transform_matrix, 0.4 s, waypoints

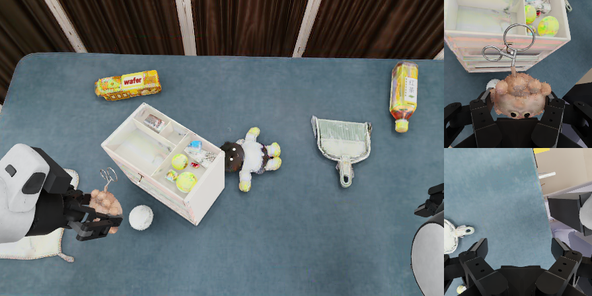R 312 -327 288, -4 0 -100, -97 24 4, 85. L 336 211 261, 22 -45 -86, -55 -79 27, 61. Camera 220 -10 855, 38 3 -92, 6 -100 0
right matrix: -0.241 -0.970 -0.042 0.312 -0.971 0.241 -0.002 -0.327 0.012 0.040 -0.999 0.288; gripper: 0.085
left matrix: 0.804 -0.553 0.218 0.336 -0.418 -0.787 -0.454 0.211 0.422 0.274 -0.864 0.261; gripper: 0.061

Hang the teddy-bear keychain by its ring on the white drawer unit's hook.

right matrix: -0.240 -0.970 -0.042 0.312 -0.971 0.240 -0.002 -0.327 0.012 0.040 -0.999 0.288
left matrix: 0.746 -0.628 0.221 0.335 -0.478 -0.736 -0.480 0.226 0.464 0.253 -0.849 0.246; gripper: 0.021
